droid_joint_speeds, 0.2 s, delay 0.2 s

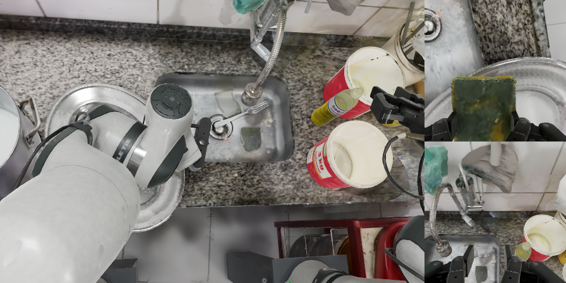R joints 5 -66 -1 -163 -5 143 6, 396 -284 592, 72 1 -70, 1 -100 -1, 45. L joints -17 0 -11 -151 0 149 74, 369 108 225, -3 1 -100, -97 22 4, 65. Camera 181 123 1084, 24 -16 -96, -4 -99 16

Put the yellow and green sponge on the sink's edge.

[0.00, 0.00, 0.00, 0.00, 0.00, 0.00, 0.00, 0.50, -0.11, 0.09, -0.07, 0.12, 0.00, -0.03, -0.16, 0.73]
